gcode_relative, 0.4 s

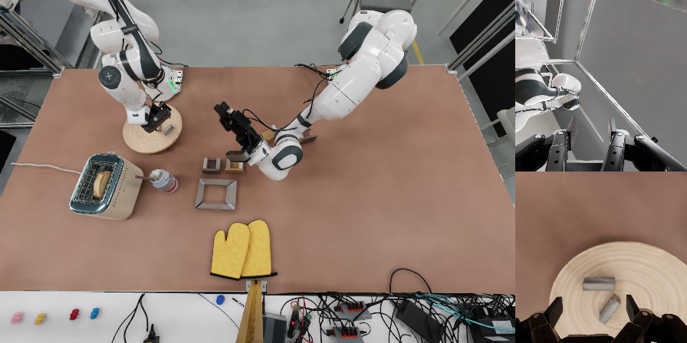R 273 -436 111, -17 -2 -99, 72 -68 -11, 84. L 403 -98 393, -41 -59 69, 34 61 72, 43. Camera 828 28 931, -35 -1 -94, 0 100 -1

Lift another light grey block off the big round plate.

T1 G91 G1 X-0.1 Y-0.1 Z-0.9 A0.0 B0.0 C0.0 S83.7
T2 G91 G1 X-1.4 Y-0.2 Z-0.1 A0.0 B0.5 C-0.1 S44.2
